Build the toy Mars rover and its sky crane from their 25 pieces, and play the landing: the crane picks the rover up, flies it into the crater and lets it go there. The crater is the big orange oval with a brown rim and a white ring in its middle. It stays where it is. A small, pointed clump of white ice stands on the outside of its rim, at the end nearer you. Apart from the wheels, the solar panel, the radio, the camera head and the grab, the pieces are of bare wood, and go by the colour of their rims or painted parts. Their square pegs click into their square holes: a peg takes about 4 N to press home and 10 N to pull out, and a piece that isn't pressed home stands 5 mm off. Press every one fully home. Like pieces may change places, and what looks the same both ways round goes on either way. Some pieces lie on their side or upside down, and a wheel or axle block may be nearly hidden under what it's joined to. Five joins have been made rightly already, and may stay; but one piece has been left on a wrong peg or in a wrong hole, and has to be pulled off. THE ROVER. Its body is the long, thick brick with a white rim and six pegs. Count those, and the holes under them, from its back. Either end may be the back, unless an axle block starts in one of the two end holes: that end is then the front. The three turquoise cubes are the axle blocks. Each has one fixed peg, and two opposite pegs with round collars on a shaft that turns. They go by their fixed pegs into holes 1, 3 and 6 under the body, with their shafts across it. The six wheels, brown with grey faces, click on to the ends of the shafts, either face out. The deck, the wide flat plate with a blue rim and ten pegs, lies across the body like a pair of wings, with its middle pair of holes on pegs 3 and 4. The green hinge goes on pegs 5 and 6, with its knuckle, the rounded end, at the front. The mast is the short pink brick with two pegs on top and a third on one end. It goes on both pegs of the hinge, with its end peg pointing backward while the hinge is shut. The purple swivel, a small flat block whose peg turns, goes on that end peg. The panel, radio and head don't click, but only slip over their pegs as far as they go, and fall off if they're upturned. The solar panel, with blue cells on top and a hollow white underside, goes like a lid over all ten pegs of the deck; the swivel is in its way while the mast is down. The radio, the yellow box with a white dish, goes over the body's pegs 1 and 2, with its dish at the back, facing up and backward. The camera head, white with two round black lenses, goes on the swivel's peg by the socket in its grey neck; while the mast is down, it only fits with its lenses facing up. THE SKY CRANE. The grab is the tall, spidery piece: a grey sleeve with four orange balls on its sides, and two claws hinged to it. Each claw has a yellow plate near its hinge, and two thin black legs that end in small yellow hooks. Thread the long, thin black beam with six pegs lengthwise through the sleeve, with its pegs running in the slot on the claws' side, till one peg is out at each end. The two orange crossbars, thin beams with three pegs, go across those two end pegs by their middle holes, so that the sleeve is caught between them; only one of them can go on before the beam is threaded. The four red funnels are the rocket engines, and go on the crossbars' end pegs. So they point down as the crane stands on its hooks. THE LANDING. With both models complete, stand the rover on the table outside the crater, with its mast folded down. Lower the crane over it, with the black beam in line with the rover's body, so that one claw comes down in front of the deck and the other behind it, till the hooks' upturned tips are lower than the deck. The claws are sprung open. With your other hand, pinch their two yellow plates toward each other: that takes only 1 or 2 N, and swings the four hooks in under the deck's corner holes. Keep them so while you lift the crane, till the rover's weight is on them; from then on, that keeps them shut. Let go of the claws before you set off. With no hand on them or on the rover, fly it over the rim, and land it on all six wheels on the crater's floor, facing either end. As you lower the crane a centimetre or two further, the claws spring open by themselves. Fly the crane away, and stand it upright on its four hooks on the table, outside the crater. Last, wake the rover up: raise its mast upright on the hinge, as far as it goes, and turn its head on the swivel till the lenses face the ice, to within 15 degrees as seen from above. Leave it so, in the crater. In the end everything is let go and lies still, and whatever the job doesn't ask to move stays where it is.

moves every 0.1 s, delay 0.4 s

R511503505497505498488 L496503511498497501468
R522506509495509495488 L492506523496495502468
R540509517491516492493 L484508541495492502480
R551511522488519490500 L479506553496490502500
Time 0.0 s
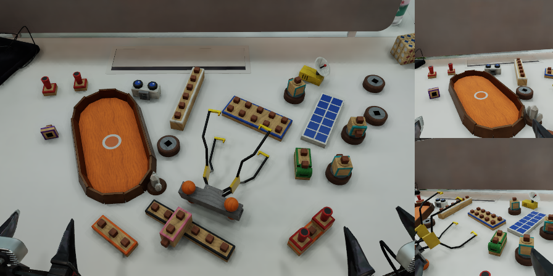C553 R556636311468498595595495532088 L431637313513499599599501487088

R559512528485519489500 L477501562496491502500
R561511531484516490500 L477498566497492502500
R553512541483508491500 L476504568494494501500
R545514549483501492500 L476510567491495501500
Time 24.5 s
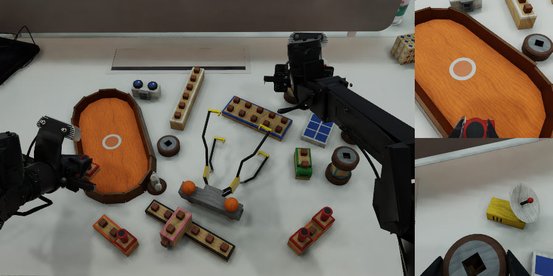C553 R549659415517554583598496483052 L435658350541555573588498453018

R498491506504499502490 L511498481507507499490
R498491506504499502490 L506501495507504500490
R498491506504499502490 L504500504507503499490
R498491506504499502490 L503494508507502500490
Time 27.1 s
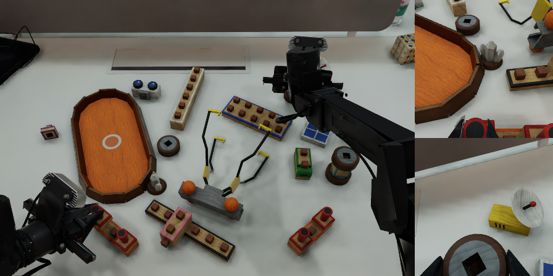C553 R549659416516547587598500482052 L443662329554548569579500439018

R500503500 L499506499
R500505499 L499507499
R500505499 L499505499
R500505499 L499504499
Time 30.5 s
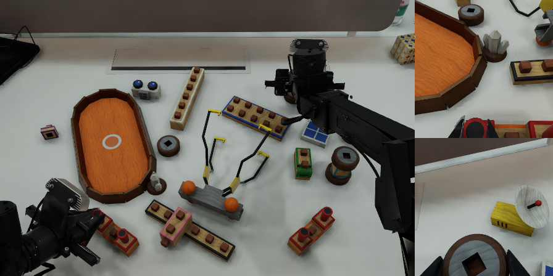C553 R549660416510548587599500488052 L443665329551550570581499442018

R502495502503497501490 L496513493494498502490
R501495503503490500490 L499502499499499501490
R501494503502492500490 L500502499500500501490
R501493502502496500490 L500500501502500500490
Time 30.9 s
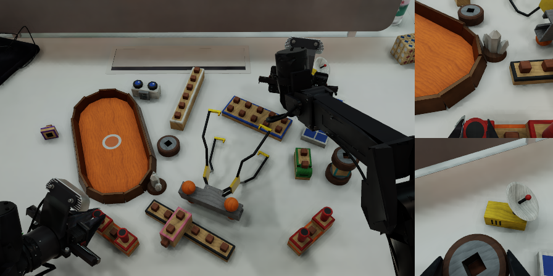C553 R548660416525548584596499472052 L443666329551549570581499442018

R500494502
R501493502
R501493502
R501493502
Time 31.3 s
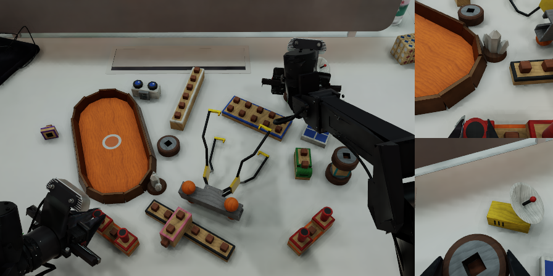C553 R549661416518548586598499480052 L443666329551549571581500442018

R501493502
R501494502
R501494501
R500495501
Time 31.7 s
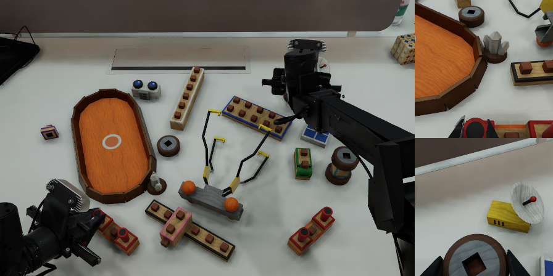C553 R549661416518548586598499480052 L443666329551548571581500442018

R500496501
R500497501
R500497501
R500497501
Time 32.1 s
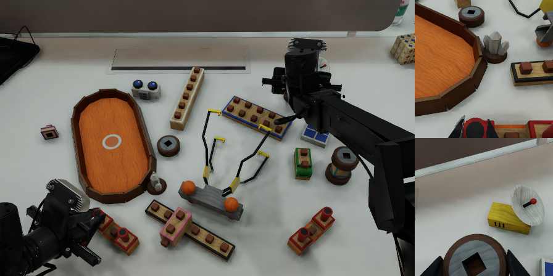C553 R549660417517547587598500480052 L443666329551548571581500442018

R500497501
R500498501
R500498501
R500498501
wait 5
R500505498499500500490
R500510497497499500490
R500522494493498499490
R500533490489498498490
R499540488487497498490
R499547485484497498490
R499543486485497498490
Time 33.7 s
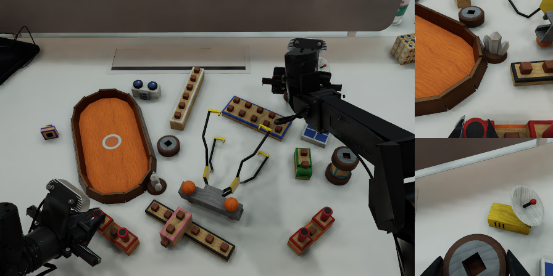C553 R549660417517547586598500480052 L443666329551548571581500442018

R500541486486498498490
R500540486487498499490
R500540486487498499490
R501523491493499499490
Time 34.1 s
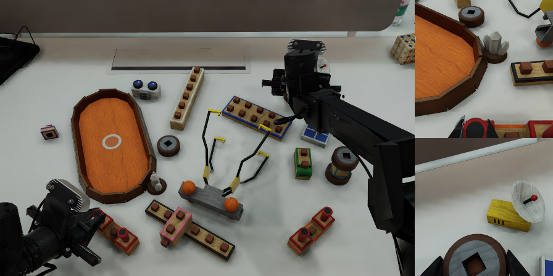C553 R549662416517549585598498481052 L443666329551548571581500442018

R502506497500500500490
R502503499502501501490
R502499501503501501490
hold
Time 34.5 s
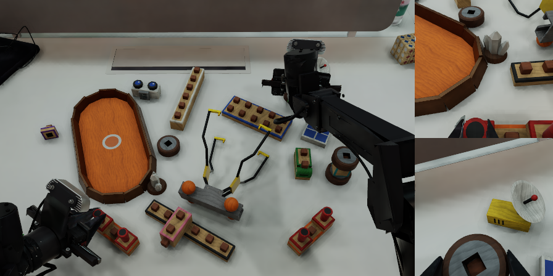C553 R549662417518549585598498481052 L443666329551548571581500442018

hold
hold
hold
R501501499500500500524 L500500500500500500524
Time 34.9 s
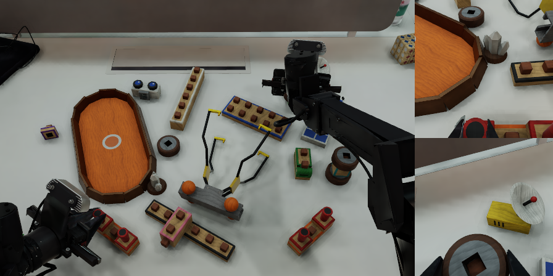C553 R549661417518547587598499480052 L443666329551548571581500442018

R501500500499500500524 L501500500500500500524
R500500500499500500517 L501499500500500500518
hold
R496495491 L494494493
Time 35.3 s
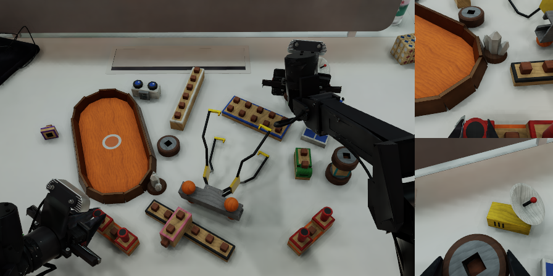C553 R549662417518546587598500480054 L443666329551548571581500442020

R492491482 L487488485
R492485475500500501494 L484485482498500500500
R491480473502500501494 L484484481497500500500
R501489475499504502500 L485484495494497499515
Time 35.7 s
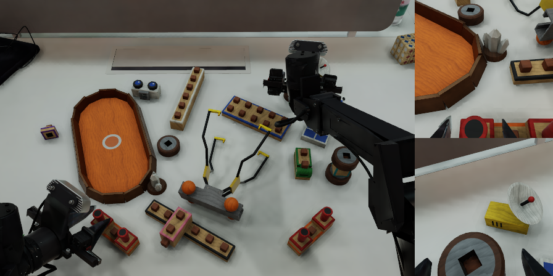C553 R550662416518547586598500480074 L443666328551549571581500442041

R510500477497508502500 L485485509491494498515
R521513474493513503500 L482483528486489499509
R528520470491516503500 L477480540483484500500
R528519472491516503500 L472484550481480501500
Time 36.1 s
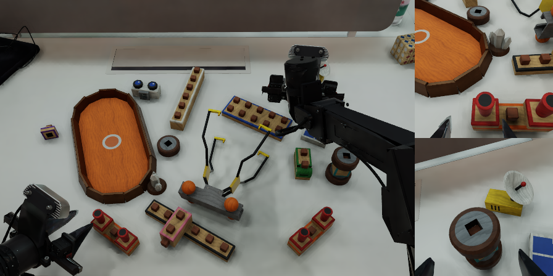C553 R547657406518548586598500479069 L436659323548551572583499445047

R525516476493515502500 L470490553479478501500
R517511482495511501500 L467498555478477502500
R512508486497508501500 L467501555479476503500
R507503492498504500500 L467509553480477504500
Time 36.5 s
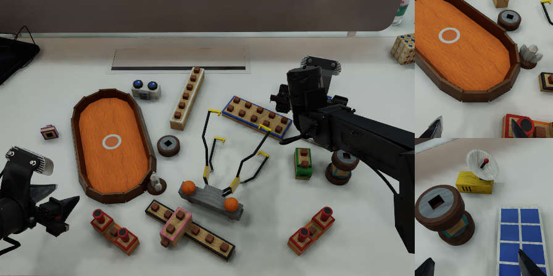C553 R554662398529555578594501465069 L428652336538561569590492458055

R504500496 L469514551481477505500
R502499498 L472521543484480506500
R501499499 L477524535487483506500
R502498499 L481522527490486505500
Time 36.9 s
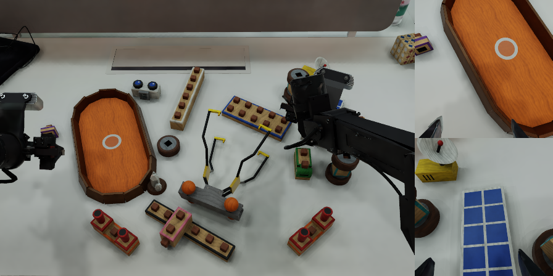C553 R560666392537560571589500454069 L416651358518579559598488487055

R501499499 L484517523492489504500
L489511516495492503500
L492508511496494503500
L496503505498496502500
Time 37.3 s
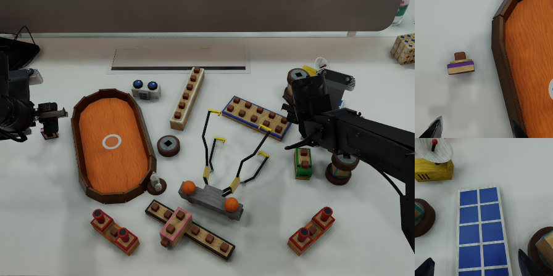C553 R561666391538561570588499453069 L404661376498590543599496514055

L499499501
L500497499
L500497500
L499497500
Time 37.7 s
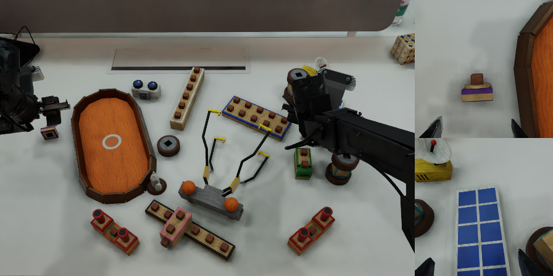C553 R561666391538561570588499453069 L401664381492592538598499521055

L499497500
L500498500
hold
hold
hold
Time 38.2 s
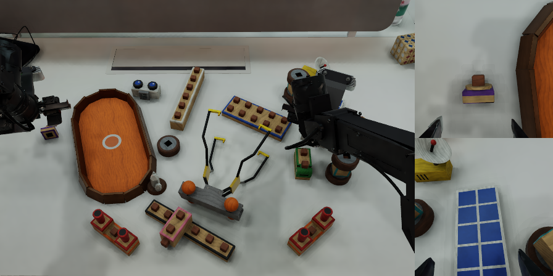C553 R561666391538561570588499453069 L401665381492592538598500522055

hold
R501509505 L499508504
R503519510500499501500 L498517509500499500500
R505527513 L497524512
R506530512 L497527512
R503522511 L497520510
R501516509 L497515509
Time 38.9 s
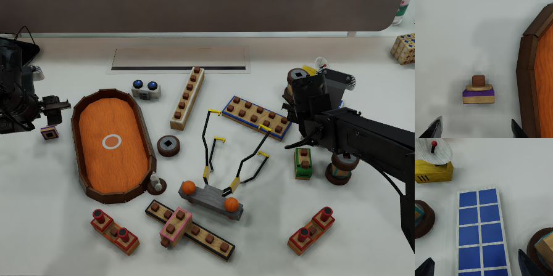C553 R561667393538560570588500452069 L401666382491592538597500523055

R499510506 L498508506
R499506503 L499504504
R498504502500498501477 L499502502501500500464
R498504502500498501477 L499502502501500500464
